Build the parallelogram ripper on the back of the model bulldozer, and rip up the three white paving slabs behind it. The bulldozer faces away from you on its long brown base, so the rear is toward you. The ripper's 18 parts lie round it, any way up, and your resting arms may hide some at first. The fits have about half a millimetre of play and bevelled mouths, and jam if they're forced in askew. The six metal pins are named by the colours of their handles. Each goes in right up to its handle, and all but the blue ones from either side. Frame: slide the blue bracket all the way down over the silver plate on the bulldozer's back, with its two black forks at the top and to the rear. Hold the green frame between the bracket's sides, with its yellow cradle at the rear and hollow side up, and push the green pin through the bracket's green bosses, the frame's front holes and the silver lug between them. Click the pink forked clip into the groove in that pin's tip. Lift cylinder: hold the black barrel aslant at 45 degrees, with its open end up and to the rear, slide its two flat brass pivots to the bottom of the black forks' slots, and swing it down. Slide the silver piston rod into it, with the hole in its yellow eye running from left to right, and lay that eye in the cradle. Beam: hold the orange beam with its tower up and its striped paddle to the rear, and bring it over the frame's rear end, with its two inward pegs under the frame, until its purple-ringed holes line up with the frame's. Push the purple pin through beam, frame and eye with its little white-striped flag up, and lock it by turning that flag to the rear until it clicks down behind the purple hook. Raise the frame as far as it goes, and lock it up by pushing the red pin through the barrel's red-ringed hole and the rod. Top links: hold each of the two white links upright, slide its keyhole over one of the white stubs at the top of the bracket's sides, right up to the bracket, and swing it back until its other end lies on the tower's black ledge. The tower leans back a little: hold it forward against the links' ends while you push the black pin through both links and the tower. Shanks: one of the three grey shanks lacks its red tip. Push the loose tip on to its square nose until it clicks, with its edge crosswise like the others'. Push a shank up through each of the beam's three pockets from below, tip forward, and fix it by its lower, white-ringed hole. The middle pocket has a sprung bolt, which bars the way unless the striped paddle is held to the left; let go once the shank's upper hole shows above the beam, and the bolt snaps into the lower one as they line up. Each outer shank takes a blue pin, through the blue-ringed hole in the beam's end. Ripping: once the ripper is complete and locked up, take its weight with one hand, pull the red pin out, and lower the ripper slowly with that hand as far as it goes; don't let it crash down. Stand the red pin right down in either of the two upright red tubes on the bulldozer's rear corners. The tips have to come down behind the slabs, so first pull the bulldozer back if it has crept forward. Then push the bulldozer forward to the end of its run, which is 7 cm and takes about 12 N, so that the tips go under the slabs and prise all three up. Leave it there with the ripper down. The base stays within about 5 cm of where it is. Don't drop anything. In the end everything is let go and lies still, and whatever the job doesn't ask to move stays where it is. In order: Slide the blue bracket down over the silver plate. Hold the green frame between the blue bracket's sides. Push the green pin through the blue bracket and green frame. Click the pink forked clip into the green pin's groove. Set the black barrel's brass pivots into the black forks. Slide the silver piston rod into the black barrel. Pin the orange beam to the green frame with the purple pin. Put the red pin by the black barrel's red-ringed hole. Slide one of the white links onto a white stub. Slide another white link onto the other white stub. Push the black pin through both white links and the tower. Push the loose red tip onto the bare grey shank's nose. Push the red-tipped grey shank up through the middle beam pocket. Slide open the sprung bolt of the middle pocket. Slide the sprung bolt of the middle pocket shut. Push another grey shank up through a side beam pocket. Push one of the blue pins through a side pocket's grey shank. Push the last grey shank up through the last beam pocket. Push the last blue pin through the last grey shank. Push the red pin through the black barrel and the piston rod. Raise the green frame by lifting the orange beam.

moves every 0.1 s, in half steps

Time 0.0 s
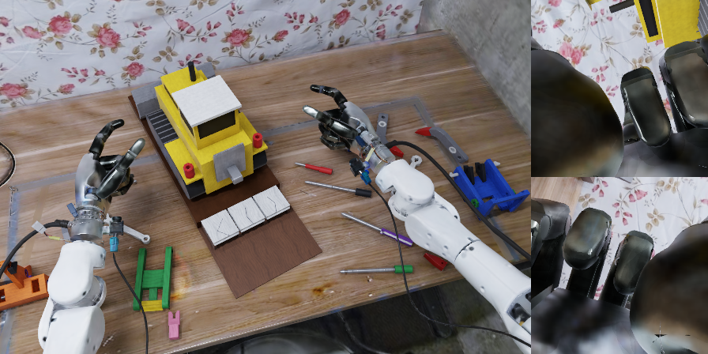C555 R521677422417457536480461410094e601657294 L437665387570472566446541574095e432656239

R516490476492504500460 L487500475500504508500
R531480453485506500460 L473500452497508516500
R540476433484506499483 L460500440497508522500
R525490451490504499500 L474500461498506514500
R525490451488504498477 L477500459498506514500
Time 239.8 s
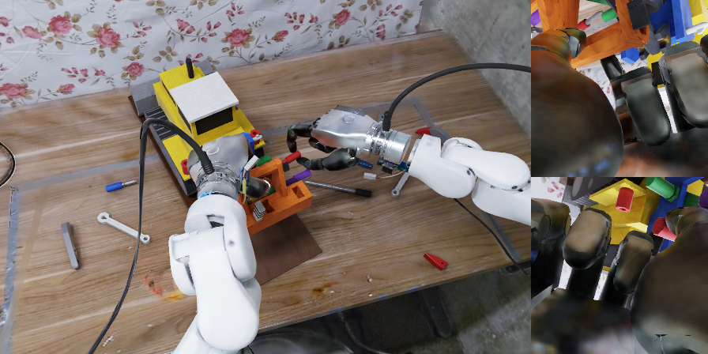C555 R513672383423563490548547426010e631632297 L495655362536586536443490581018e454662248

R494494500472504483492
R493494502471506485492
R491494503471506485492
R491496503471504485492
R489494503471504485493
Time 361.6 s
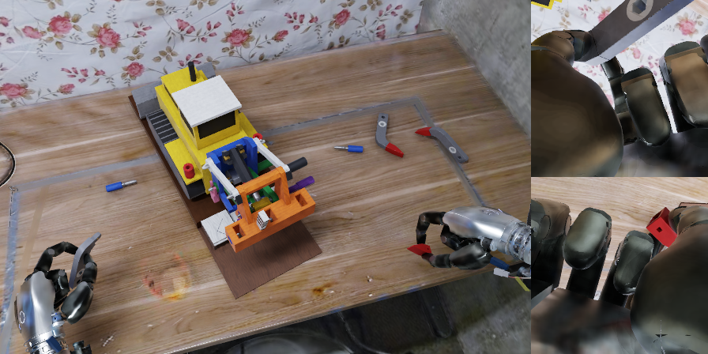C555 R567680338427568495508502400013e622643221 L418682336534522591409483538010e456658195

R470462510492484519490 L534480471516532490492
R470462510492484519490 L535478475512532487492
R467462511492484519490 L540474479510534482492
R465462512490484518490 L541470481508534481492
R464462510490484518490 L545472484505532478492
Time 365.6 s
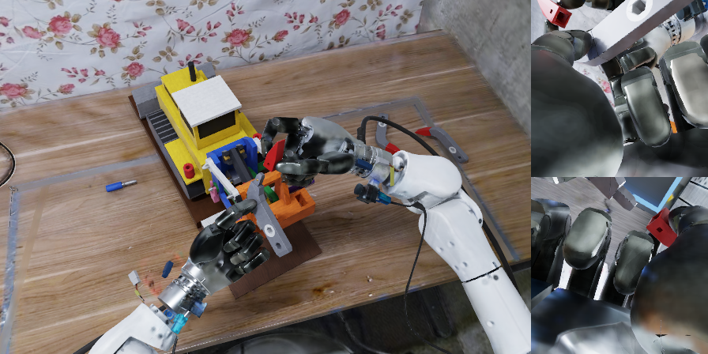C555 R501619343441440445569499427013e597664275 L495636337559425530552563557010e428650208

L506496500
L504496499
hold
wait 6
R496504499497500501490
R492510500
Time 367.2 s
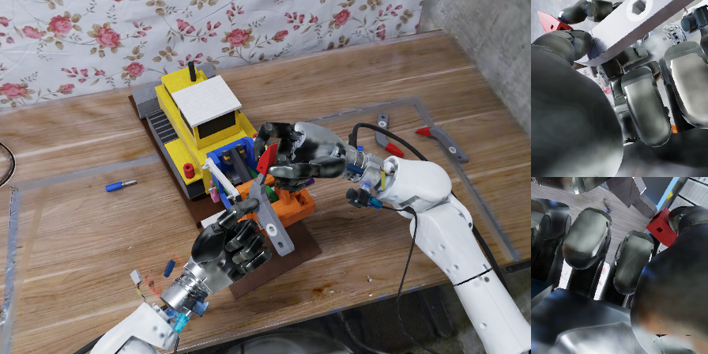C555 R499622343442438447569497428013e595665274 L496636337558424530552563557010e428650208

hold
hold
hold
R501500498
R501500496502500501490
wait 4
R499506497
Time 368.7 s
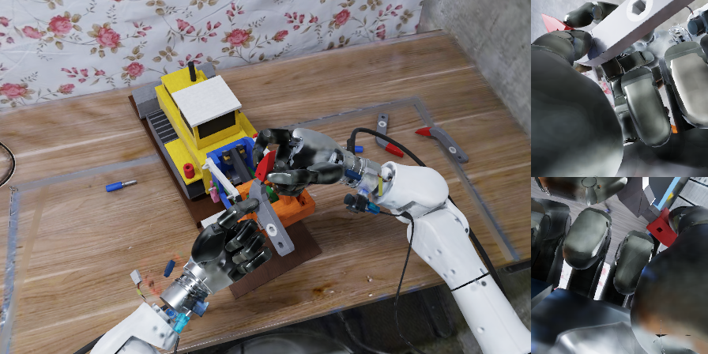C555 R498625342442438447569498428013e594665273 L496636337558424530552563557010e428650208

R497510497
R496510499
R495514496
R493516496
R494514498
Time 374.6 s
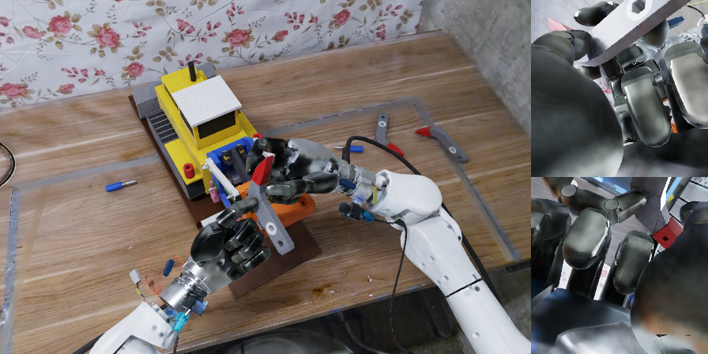C555 R497628341442438446569498428029e594665272 L496636337558424530552563557010e428650208

R501496503
R501496503
R501496503
R501498503
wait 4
R519514514
R535530528501502498500
R553540533504504489475
R563536528508506481475
R558528522508506481493
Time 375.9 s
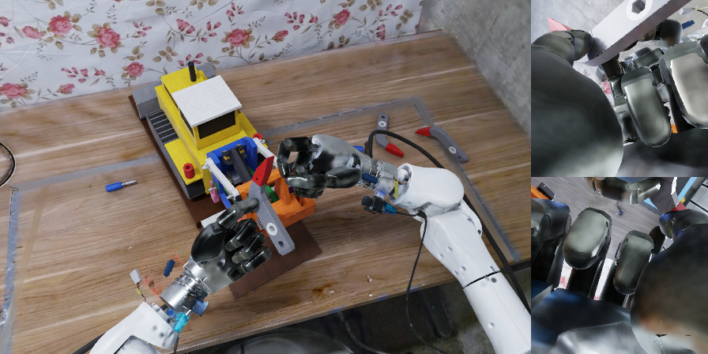C555 R507635347437444446567496426000e599663275 L496636337558424530552563557010e428650208

R558530516510506476500
R561532513512506468500e580468506
R551530510515508465496e585462503 L492516485489498488492
R536530505516508463500 L487530469477496478492
R520526498514506462500 L485542462472494475492
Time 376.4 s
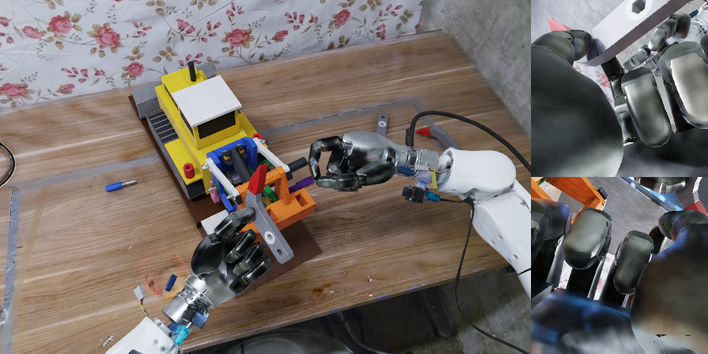C555 R518641350422470446560488421000e615657275 L494639333550422538558563552010e429649202

R512522495514508462500 L483542459473494473492
R506520494515508465500 L481540461473494473492
R505520491515506465500 L481540461473494473492
R504520493515506465500 L485540462472494475492
R504518493515508465500 L488542463470494474492
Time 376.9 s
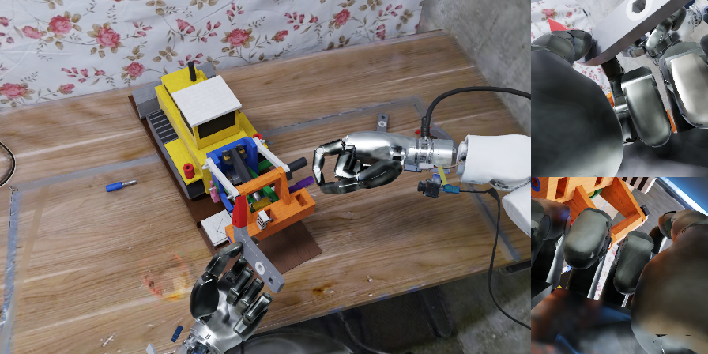C555 R519647350413503450548482414000e626649275 L490648324529424558571558540010e433645189

R505520491515508465500 L492538464470494474492
R503520490515506465500 L495538463473494473492
R495524490515506465500 L500536466473494473492
R487526488515506465500 L506536468472494475492
R467536479513506466500 L515534471472494475492
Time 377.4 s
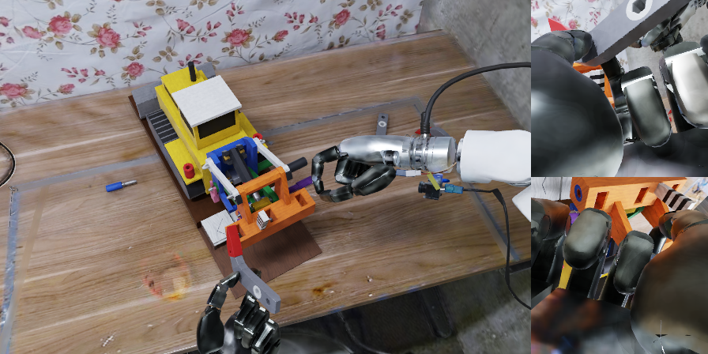C555 R519653349415535460535480408000e633641278 L490657316510436576581549531010e437640179

R449542474514506467500 L520534475470494474492
R461526476508500480500 L513520485482496484492
R458522474507498483500 L511516491487496488492
R448536484508504480500 L512522495486496485492
R435540474509502478500e457502579 L519524493483496482492
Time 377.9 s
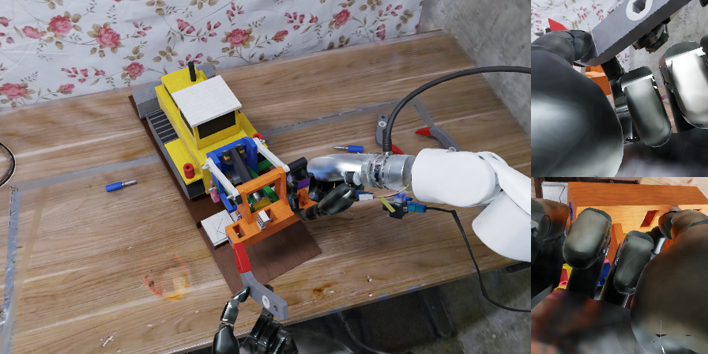C555 R508663346423555468526482405000e631637289 L494663313498449586587541526010e443639174

R456520480506498487500e468504551 L511514497489496488492
R476498484 L511526504486496485492
R495496496 L515544511478494476492
L519558520475494473492
L518562529475494471492
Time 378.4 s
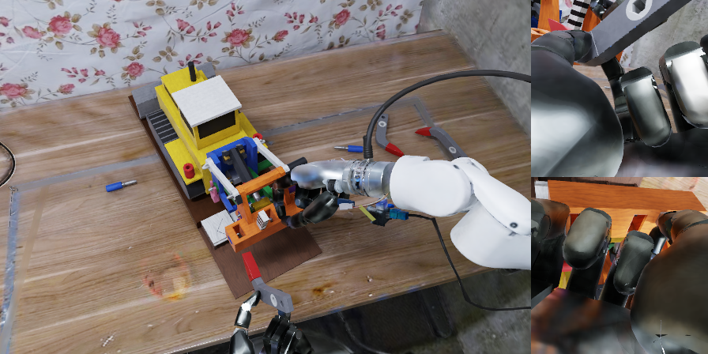C555 R504664344425558468527483405000e628638295 L498673315487467593593529523010e449642174

L514564536477494474492
L511562539478494476492
L506546533484496483492
L506546535486496483492
L506554542483494480492
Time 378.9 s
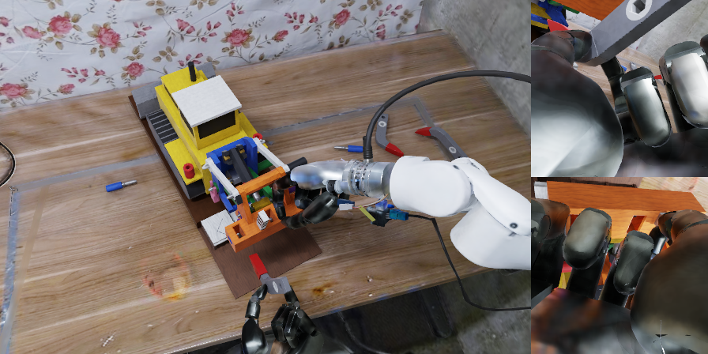C555 R504664344425558468527482405000e628638295 L501686324478487597596514523010e456650180

L507550540484494483492
L509548540486496483492
L509554545483496480492
L506548542484494483492
L509540547484494483492
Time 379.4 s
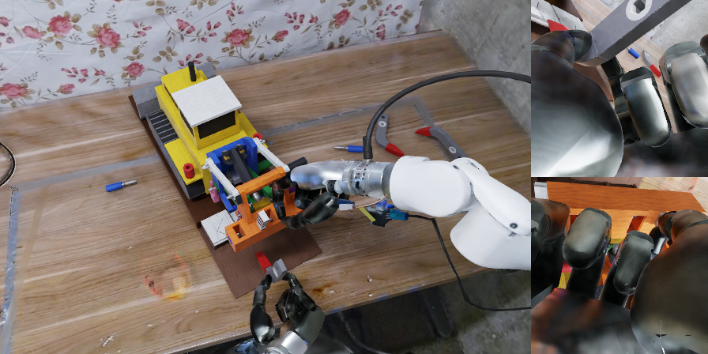C555 R504664344425558468527482405000e628638295 L503699333474505596596502526010e463657189

L514546550481494481492
L511536547484494485492
L502520547489496488492e543518538
L497514545490498491492e541516536
L486512544492496493492
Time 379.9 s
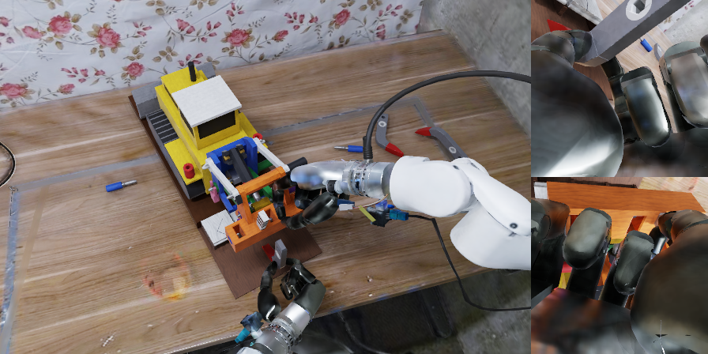C555 R504664344425558468527482405000e628638295 L506706343473520594595494529010e471662198

L488508532495496496492
L488504526
L490502520e522504515
L486500519e527502513
L486500517
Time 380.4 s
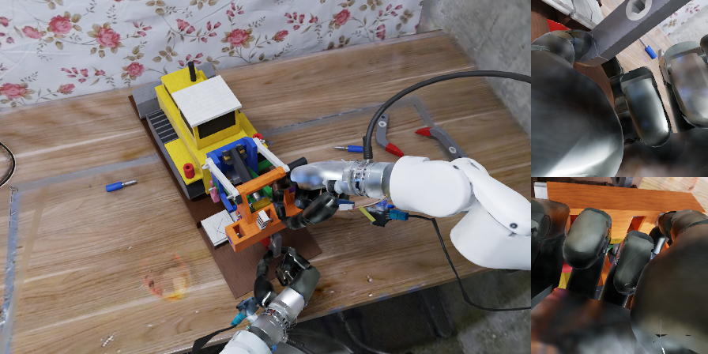C555 R504664344425558468527482405000e628638295 L504706349472521594595493530010e475663203

L487504515
L489502515
L489500515e517502514
L491502510e519500508
L492502504
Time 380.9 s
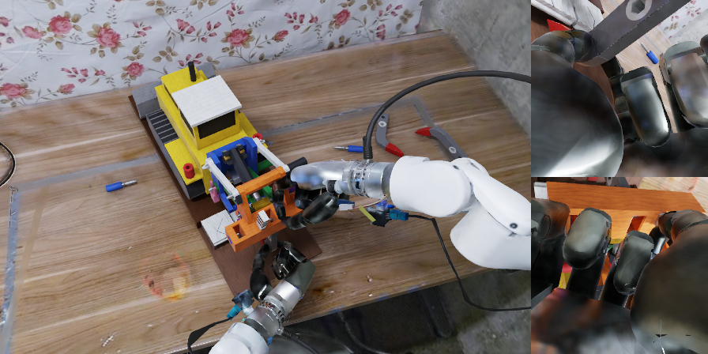C555 R504664344425558468527482405000e628638295 L502705352472521594595493530010e477663205

L496504499
L498504499
hold
hold
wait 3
R493500496 L497498501
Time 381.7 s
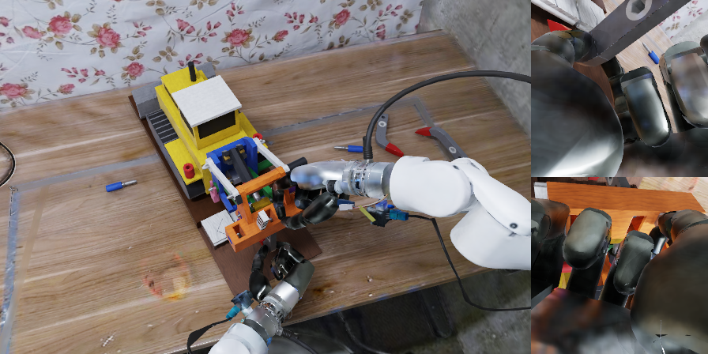C555 R504664344425558468527482405000e627638295 L502706351472522593595493530010e478663205

R486500491 L497496503501498498492
R480498490 L497494503
R478498489 L497496501
R480496492
R481496492 Le517498499
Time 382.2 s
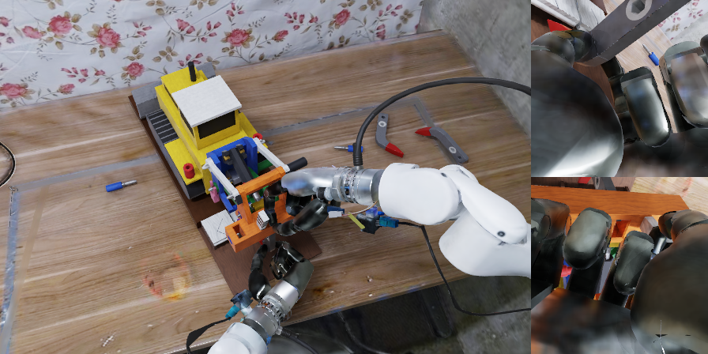C555 R500664341425558468526482405000e624639297 L501706352471522593595493531010e478663205

R487496496 Le519498500
R487496494
R485496493
R485498493
R489498495
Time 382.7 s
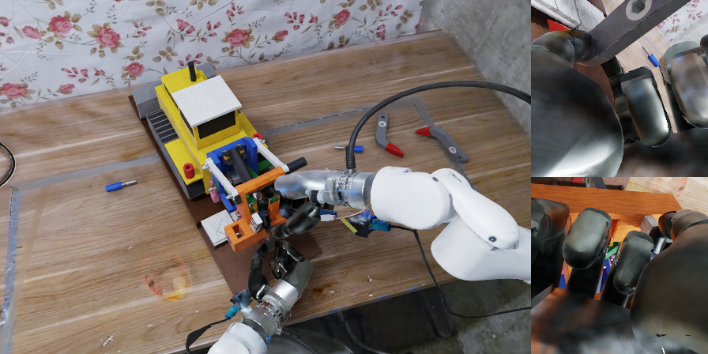C555 R497664340425558468526482405000e622640299 L501706352471522593595492531010e480663205

R494498498
hold
hold
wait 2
L501498498499502502492
L501496498497502503492
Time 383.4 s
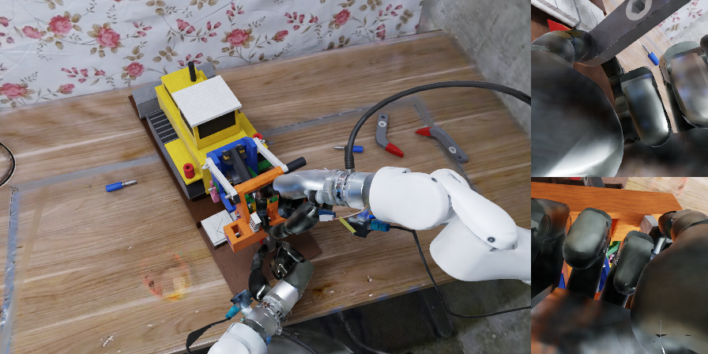C555 R497664340425558468526482405000e622640299 L501706351471522593595493531010e480663205

L500496500
L502494501
hold
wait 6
R499500497
R497500497
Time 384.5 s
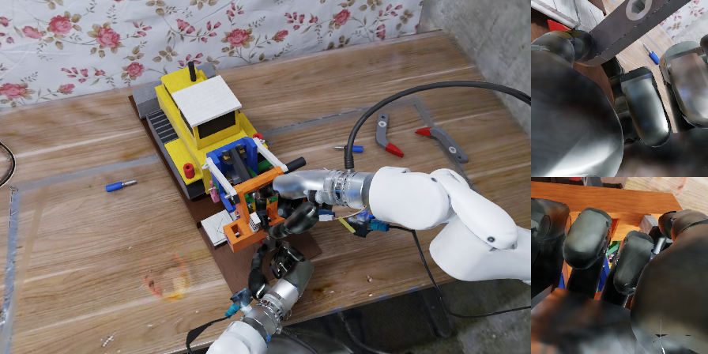C555 R497664340425558468527482405000e622640300 L501705351471522593595494531010e480663205

R497500497
R497500497
R499500496
R499500496
R499500496
R499500496
R499500496
R499500496
R499500496
R499500496
R499500496 L500494500
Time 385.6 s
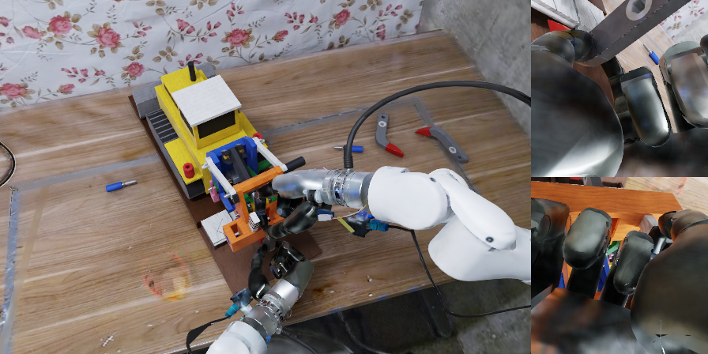C555 R496664340425558469526483405000e621640300 L501705351471523593595494531010e480663205

R499500496 L500488500
R499500496 L500488500
R499500496 L500488500
R499500496 L500486500
R499500496 L500486500
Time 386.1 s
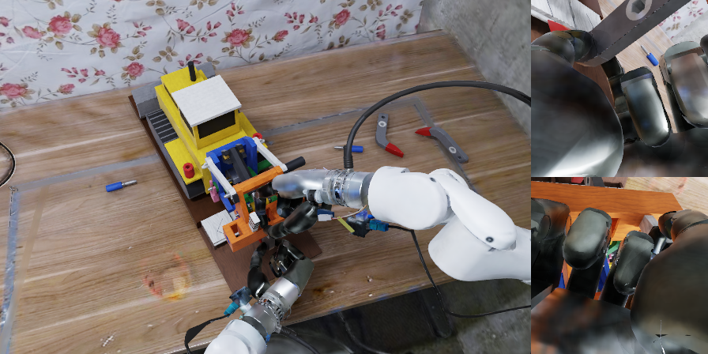C555 R496664340425558469526483405000e621640300 L501702351471523593595494531010e480663204

R499500496 L501484503
R499500496 L501482503
R499500496 L503482503
R499500496 L504482501503500497492
R499500496 L504482501
